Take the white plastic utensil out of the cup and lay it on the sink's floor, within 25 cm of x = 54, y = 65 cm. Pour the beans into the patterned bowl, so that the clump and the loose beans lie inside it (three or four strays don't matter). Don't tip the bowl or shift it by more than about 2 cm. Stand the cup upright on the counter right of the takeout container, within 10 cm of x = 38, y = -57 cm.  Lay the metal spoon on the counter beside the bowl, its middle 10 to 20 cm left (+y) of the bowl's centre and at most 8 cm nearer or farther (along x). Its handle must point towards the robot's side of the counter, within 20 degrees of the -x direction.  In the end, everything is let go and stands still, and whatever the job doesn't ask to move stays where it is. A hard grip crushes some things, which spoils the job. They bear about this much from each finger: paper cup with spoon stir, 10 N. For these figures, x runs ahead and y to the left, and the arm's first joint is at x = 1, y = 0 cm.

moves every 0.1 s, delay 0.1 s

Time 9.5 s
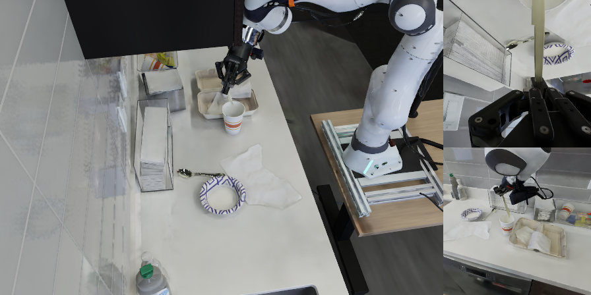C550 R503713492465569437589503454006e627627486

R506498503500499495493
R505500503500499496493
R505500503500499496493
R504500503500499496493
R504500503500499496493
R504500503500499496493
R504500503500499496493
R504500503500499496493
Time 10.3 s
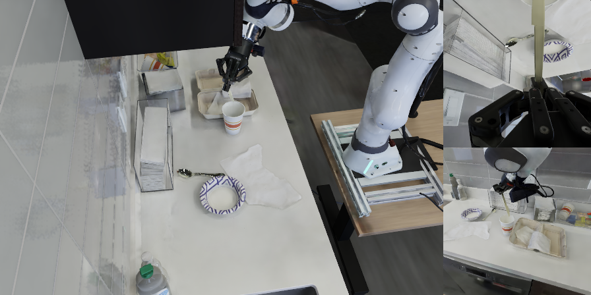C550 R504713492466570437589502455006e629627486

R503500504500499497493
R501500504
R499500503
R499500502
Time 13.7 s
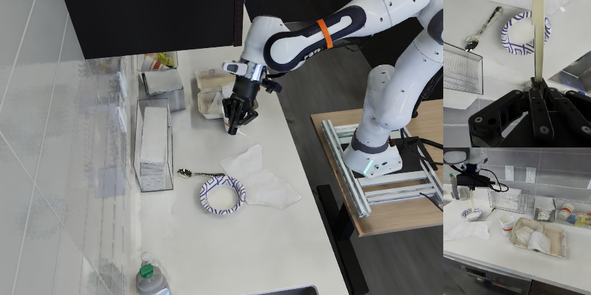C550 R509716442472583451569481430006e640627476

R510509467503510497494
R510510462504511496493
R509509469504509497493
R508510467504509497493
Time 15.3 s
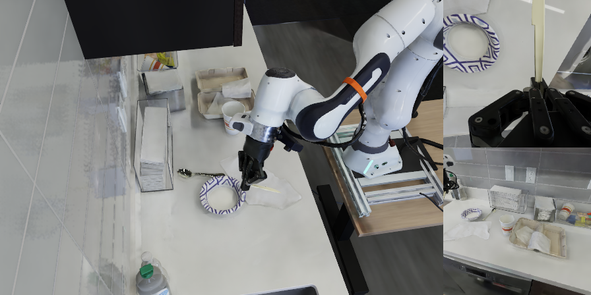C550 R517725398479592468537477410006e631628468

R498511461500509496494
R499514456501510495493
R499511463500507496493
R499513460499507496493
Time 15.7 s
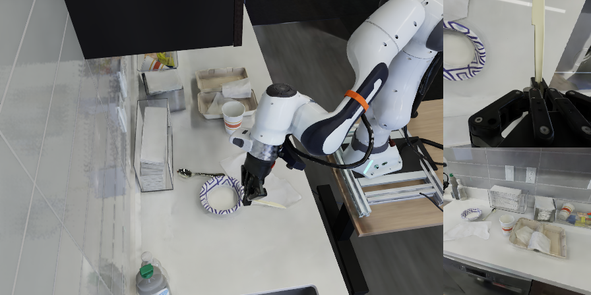C550 R518728387481594472528478407006e623629468

R499515459499508495493
R500517453500509494494
R501514459499507495494
R504516456499507494493
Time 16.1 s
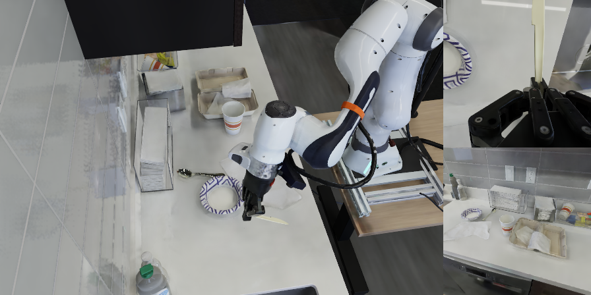C550 R518732377482595475519478404006e613631468

R505517455500507493493
R507519450500508492493
R506515458500506494493
R506517457500506493493
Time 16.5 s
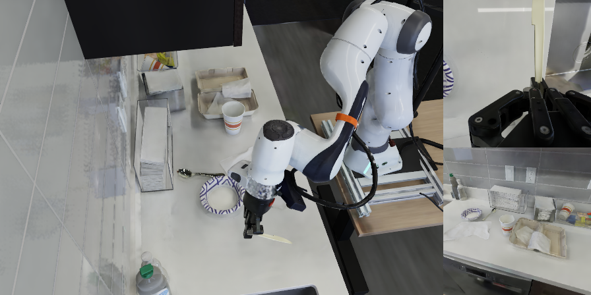C550 R519737366486596476510478403006e603635466

R505518457501507493494
R506519452502508493494
R506516458501506494493
R507517456501506494493
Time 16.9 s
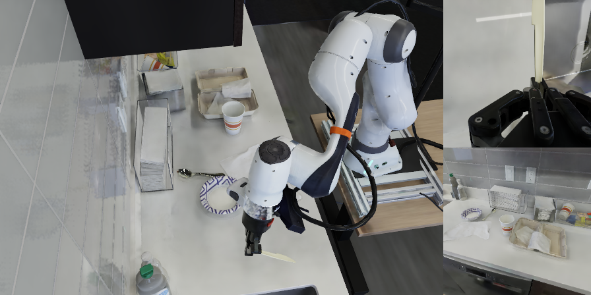C550 R519741356490597479501479402006e594641461

R507518455501507493494
R507520450502508493493
R507516457501506494494
R508518455501506494493
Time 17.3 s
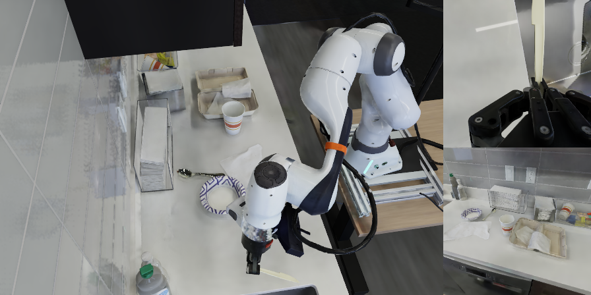C550 R520746345494598481491480402006e588648454

R508519454501506494494
R508520449502507493494
R508516457501505495494
R508521456501505495493
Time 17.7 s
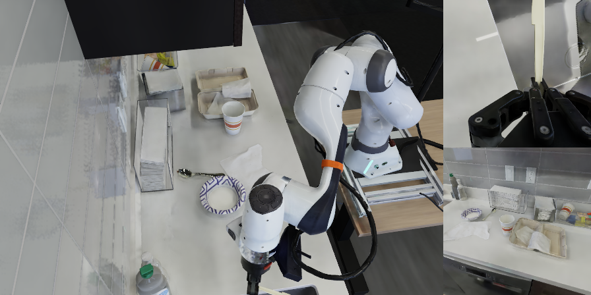C550 R521751335499598482483483403006e584656446

R508526457501505495494
R509528457501505495494
R510536458501504495494
R511541461501503496493
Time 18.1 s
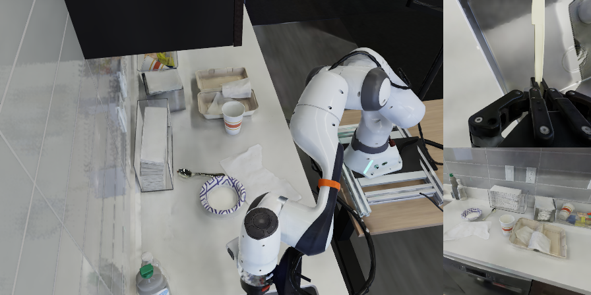C550 R522758326503599484476485404006e581666438

R511542465501502497493
R509531473
R509526478
R509522483
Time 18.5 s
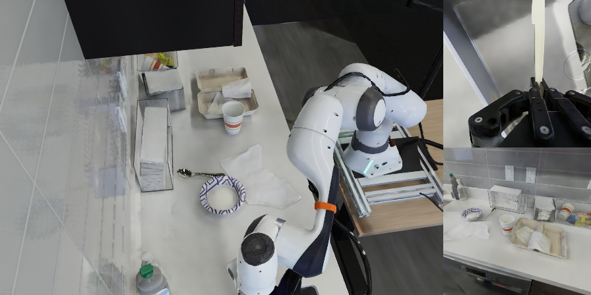C550 R523769320505599484473486405006e580675431

R509520485
R510519486
R510516485
R510514485
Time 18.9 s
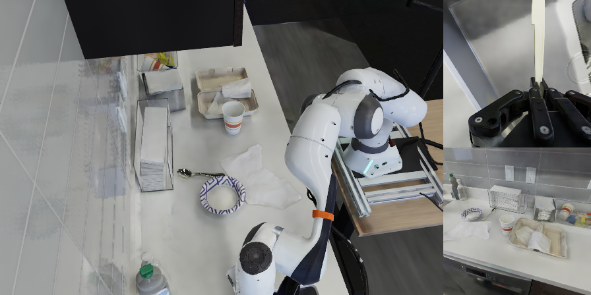C550 R523775320506599486472488405006e579679429

R509512485
R509511485
R509511485
R509511486
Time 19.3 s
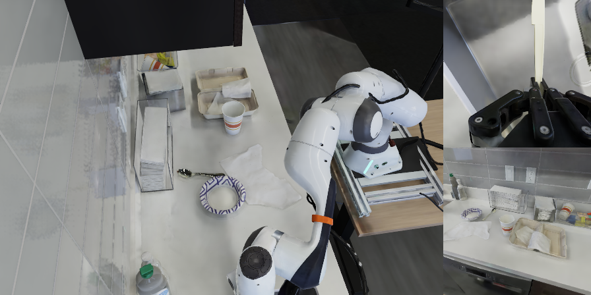C550 R524778319506599486472488405006e579681428

R509509486
R508506487
R508503487
R508501487
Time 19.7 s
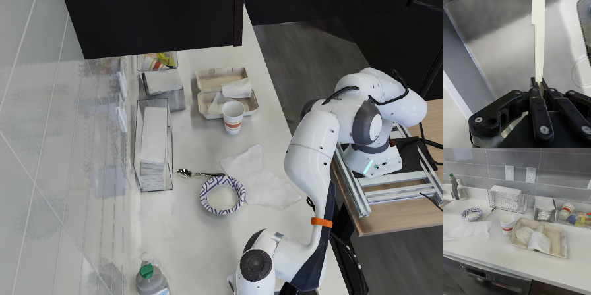C550 R524780319506599486472488405006e579682428

R508501487
R509501488
R508502489
R506502492
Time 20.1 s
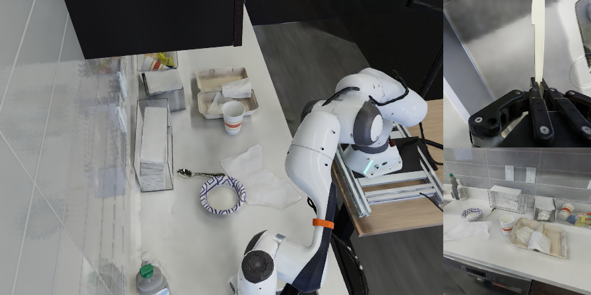C550 R525780317506599485473487405006e580682427

R505502493
R505501493
R505501493
R506501493
R506501493
R506501493
R506501493
R506501493
R505502494
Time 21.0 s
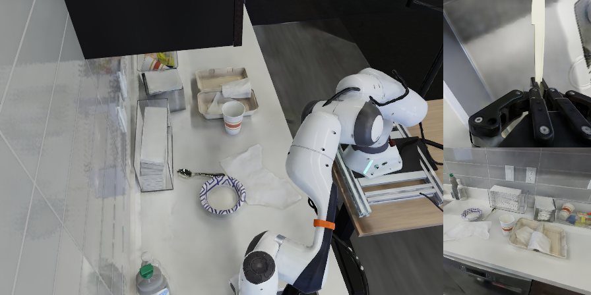C550 R525780317505599485473487405006e580683427

R504502496
R502501498
hold
hold
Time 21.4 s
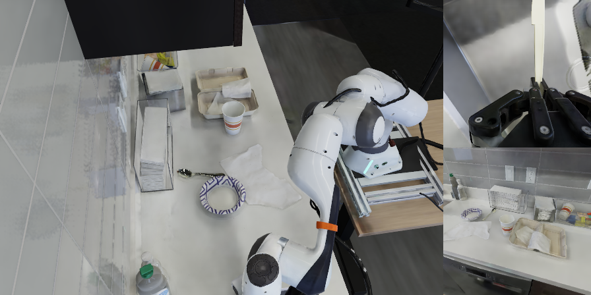C550 R526781316504599485474486404006e580684426

hold
R500510500
R501520500
R501534500
R502544499
R502544499
R501545498
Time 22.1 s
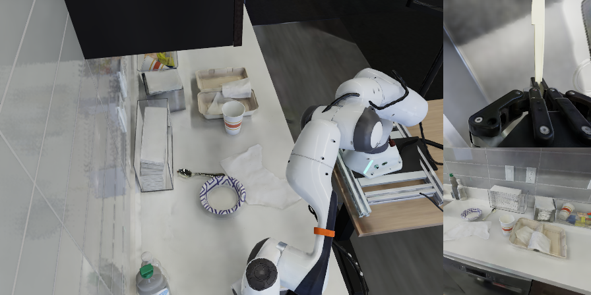C550 R526791316504599485473487404006e580688425

R500541497
R499536496
R499525496
R499520496
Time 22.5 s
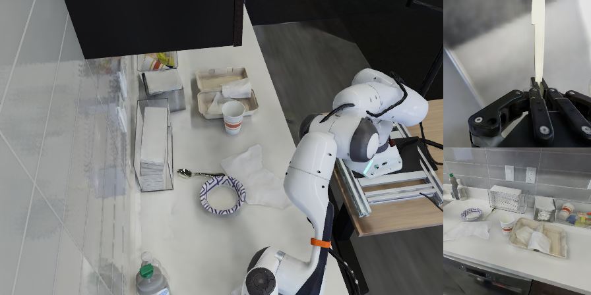C550 R526803317504599486473487405006e580694423

R499516496
R499515497
R499514497
R500513497
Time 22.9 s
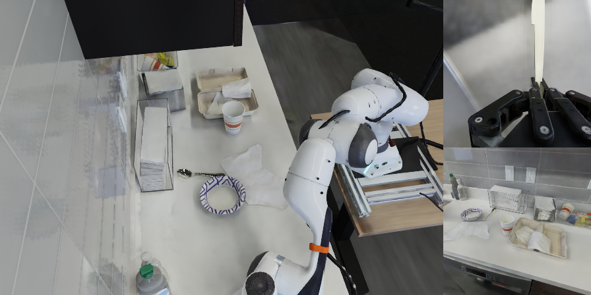C550 R526808316504599486472487405006e580698422

R500511497
R500510497
R500510497
R500509498
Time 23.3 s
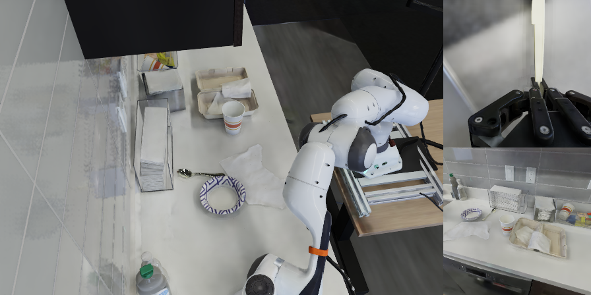C550 R526811316504599486472487405006e580701421

R500506498
R500504498
R500501498
R501500498
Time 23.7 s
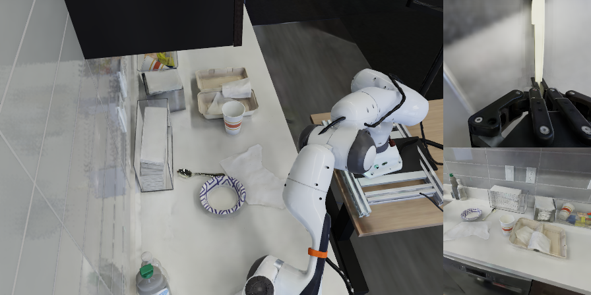C550 R526813316504599485472487405006e580703421

R501500498
R501500498
R501501498
R501501499
R501501499
hold
R502500499
R502500499
R502501499
R502501499
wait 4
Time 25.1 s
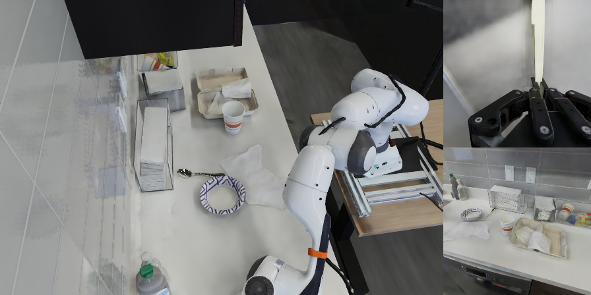C550 R526813316504599485473487405006e580703421

hold
hold
hold
hold
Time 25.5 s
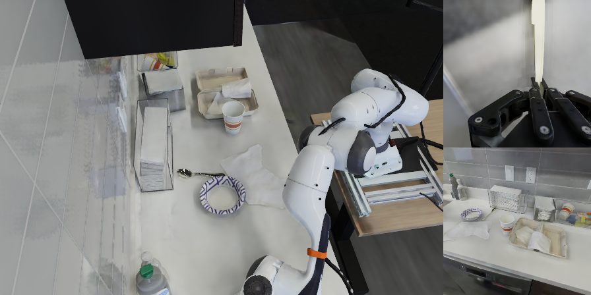C550 R526813316505599484474486404006e580703421

R500499500500501500521
R500498500500501500522
R500498500500501500521
R500498500500501500512
